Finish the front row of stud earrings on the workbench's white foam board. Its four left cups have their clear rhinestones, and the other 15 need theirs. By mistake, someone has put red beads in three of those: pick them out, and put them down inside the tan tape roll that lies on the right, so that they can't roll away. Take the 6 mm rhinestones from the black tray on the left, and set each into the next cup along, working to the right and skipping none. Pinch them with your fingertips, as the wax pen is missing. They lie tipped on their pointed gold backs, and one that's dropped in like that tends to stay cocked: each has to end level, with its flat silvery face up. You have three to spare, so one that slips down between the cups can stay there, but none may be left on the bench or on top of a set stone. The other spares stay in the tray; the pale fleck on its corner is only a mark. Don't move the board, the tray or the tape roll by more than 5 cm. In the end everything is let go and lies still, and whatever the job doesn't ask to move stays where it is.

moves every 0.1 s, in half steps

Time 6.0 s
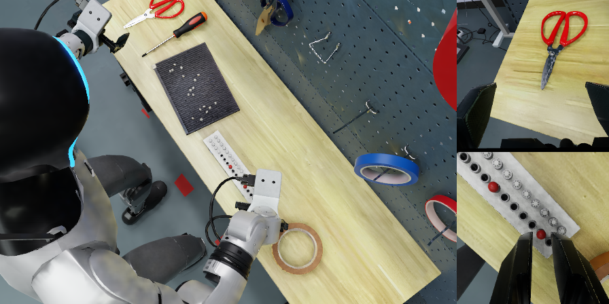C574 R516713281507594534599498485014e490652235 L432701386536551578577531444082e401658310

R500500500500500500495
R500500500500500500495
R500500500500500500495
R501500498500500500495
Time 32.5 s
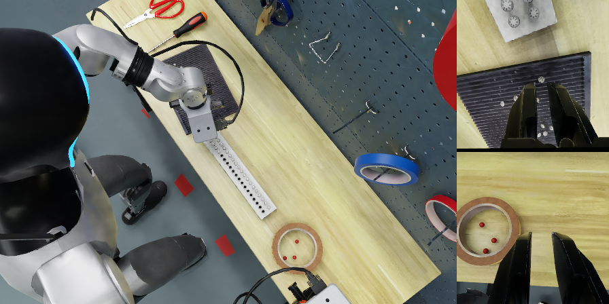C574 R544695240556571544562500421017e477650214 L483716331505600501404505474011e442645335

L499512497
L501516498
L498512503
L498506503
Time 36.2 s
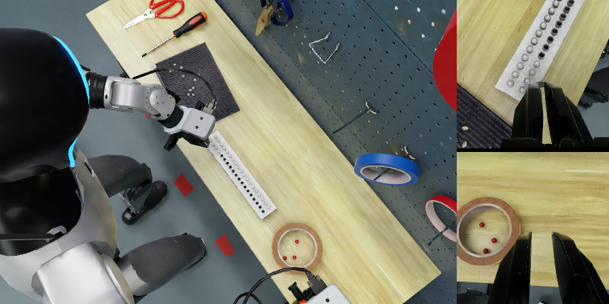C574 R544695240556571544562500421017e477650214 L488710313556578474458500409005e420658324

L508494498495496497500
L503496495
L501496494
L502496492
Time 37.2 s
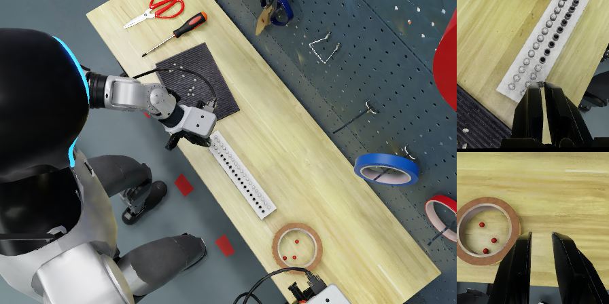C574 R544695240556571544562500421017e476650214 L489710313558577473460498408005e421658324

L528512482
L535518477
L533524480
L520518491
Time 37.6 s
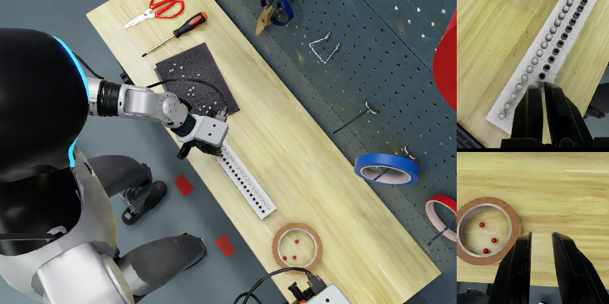C574 R544695240556571544562500421017e476650214 L495712308558576472460496408005e426660321

L506512501
L497506505
L501502503
hold
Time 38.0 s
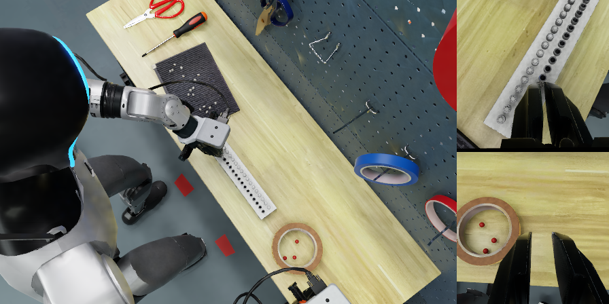C574 R544695240556571544562500421017e476650214 L496713308558577472460497408005e427660321

hold
hold
hold
hold
L499506502
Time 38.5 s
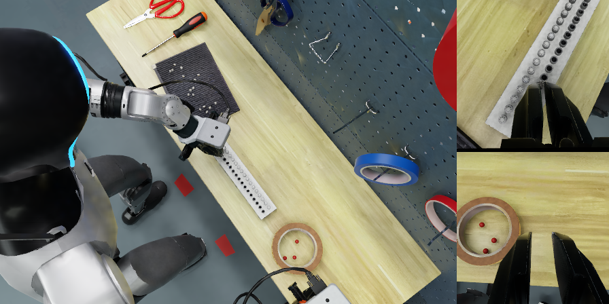C574 R544695240556571544562500421017e476650214 L496713308557577473460498409005e427660321

L501512503
L501514503
L502508501
hold
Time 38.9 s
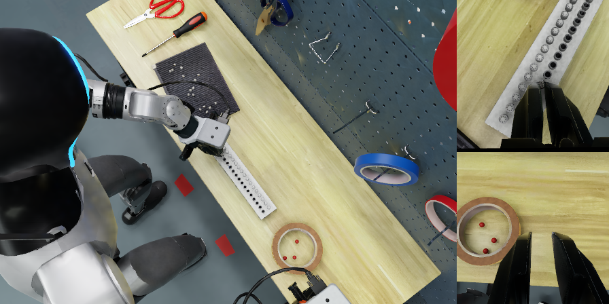C574 R544695240556571544562500421017e476650214 L496715309557577473460498408005e428660321

hold
hold
hold
L500500500500502500514
L500500500500502500506
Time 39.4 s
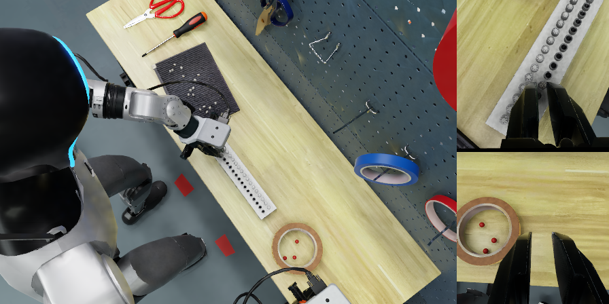C574 R544695240556571544562500421017e476650214 L496715309557577473460498409012e428660321

hold
hold
hold
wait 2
L499486502
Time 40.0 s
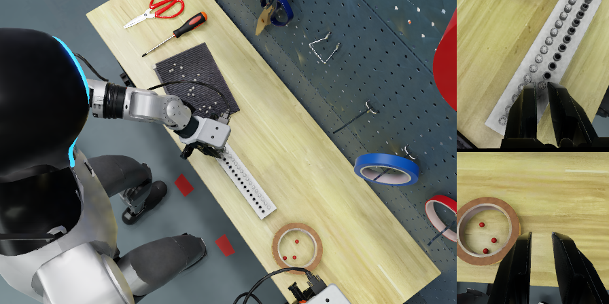C574 R544695240556571544562500421017e476650214 L496715309557577473459498409011e428660321

L499472502
L492466516516514501500
L485468533531528503500
L470482559556554509500
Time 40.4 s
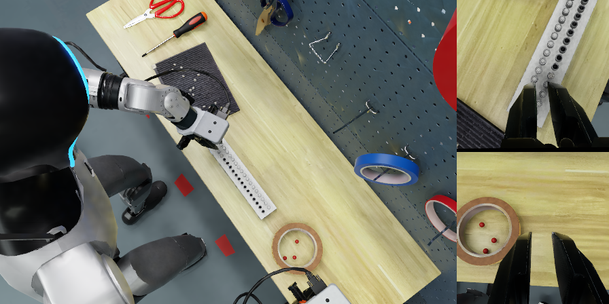C574 R544695240556571544562500421017e476650214 L494710314553581477449509415011e427657326

L464492570567574513500
L456500579572586521500
L456502576569592526500
L453506584565594531500
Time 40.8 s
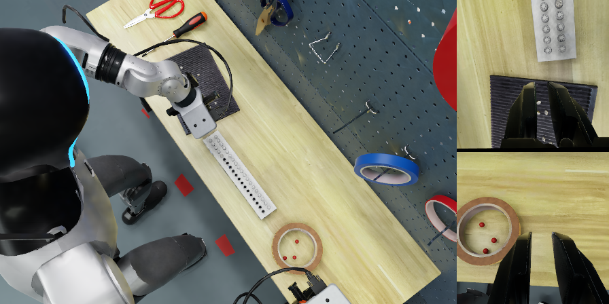C574 R544695240556571544562500421017e476650214 L488708329535593491413529461011e430646337

L450508584560596537500
L448508588552596541500
L448508592549596547500
L452526581538582542500
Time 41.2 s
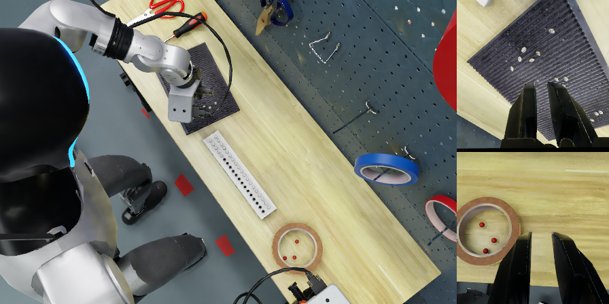C574 R544695240556571544562500421017e476650214 L481708341515599506403514517011e434638341

L457542570527568536500
L473544544514536523500
L485536528507514511500
L495518516
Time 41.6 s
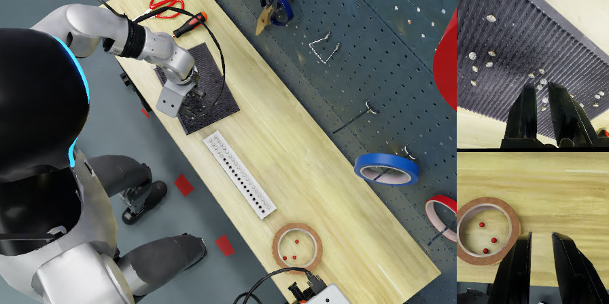C574 R544695240556571544562500421017e476650214 L476716349503599514412496547011e440639340

L500506512
L502500508
L502498508
L503498507
L503498507
L502498508
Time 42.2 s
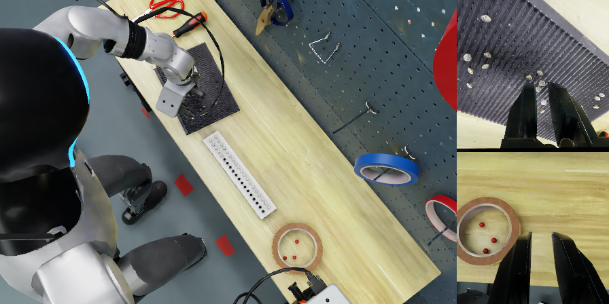C574 R544695240556571544562500421017e476650214 L476716349502599514412495547011e440640339

L502498504
hold
hold
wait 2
L501506503
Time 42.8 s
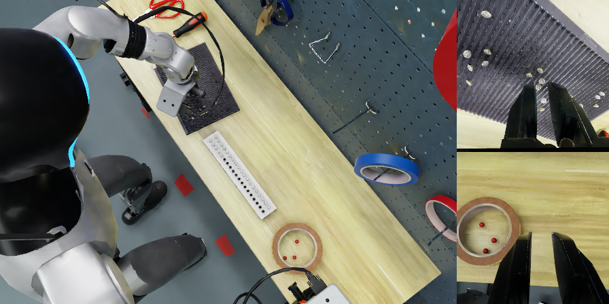C574 R544695240556571544562500421017e476650214 L476716350503599515411496546011e440640339

L500512504
L501514503
L498510499
L495508497
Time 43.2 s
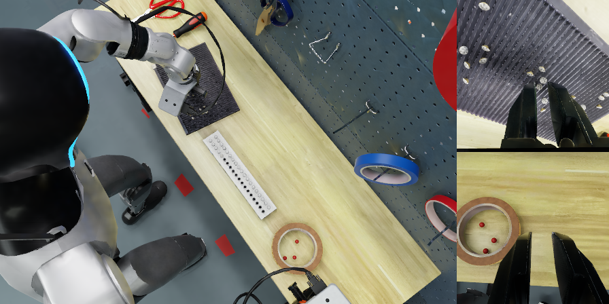C574 R544695240556571544562500421017e476650214 L477718351504599515411496545011e441640338

L496506495
L498504496
L498504496
L498504496
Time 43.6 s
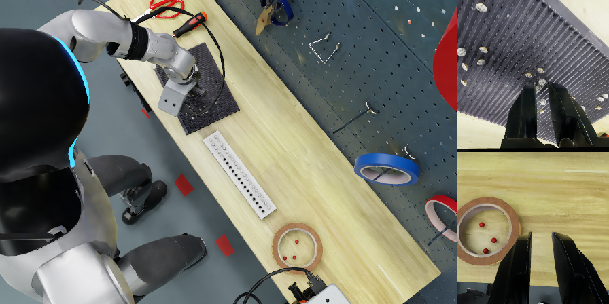C574 R544695240556571544562500421017e476650214 L476718351503599515411496545011e441641338

L498502496
hold
hold
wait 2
L500500500500500500495
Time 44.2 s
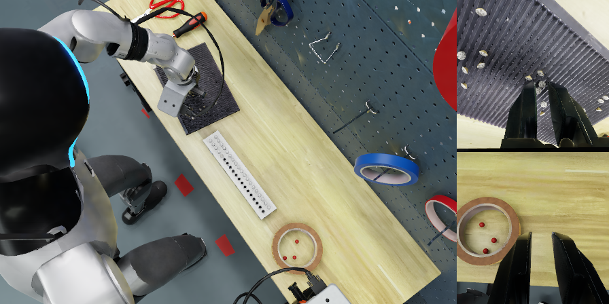C574 R544695240556571544562500421017e476650214 L476718350503599515411496546009e441641338

L500500500500500500495
L499500502500500500495
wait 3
L499500502502500501507
L499486502
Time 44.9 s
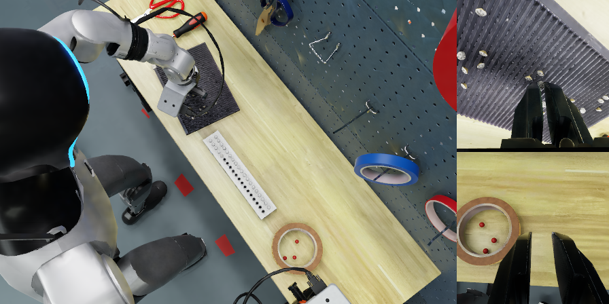C574 R544695240556571544562500421017e476650214 L476718350503599515411495546005e441640339

L500472500
L513452480495482490500
L529440457487466480500
L543454426475438468500
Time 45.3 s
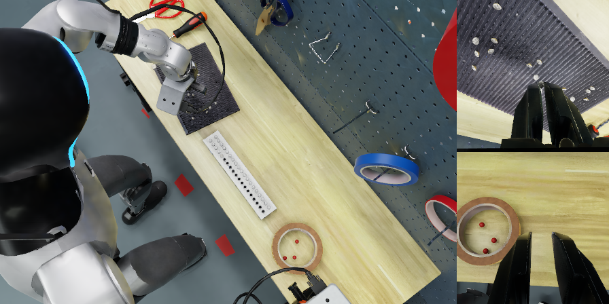C574 R544695240556571544562500421017e476650214 L476712349504599515408498539005e437638341

L553478403465422462500
L561486397460410459500
L563486402456408461500
L561486401451410465500
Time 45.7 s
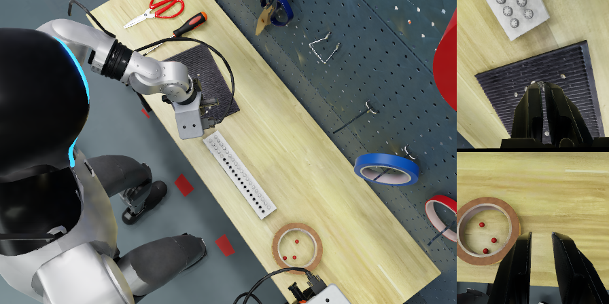C574 R544695240556571544562500421017e476650214 L484711330523597498404523482005e432647336

L560486406447410467500
L557486411444412473500
L555486411441414478500
L546490430448428485500
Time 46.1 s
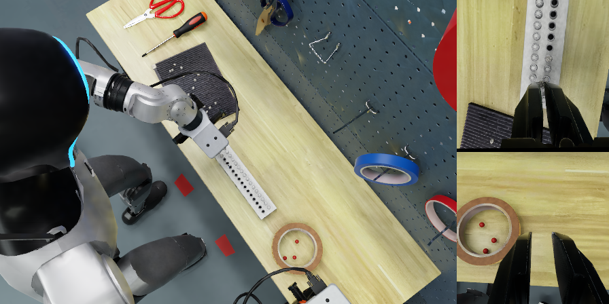C574 R544695240556571544562500421017e476650214 L493710312542589484431520430005e432657326

L536494445457442490500
L521508473475468494500
L512518484486486496500
L506514494
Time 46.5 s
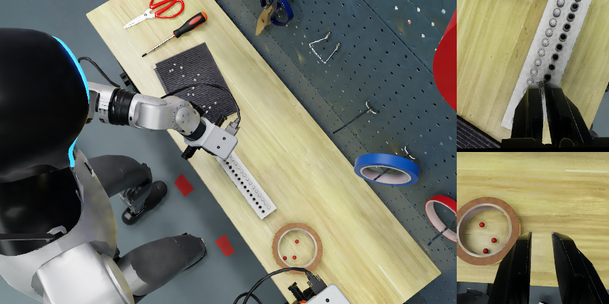C574 R544695240556571544562500421017e476650214 L496713309548586482447511416005e433660319

L506502487
L505496484
L505494484
L505494484
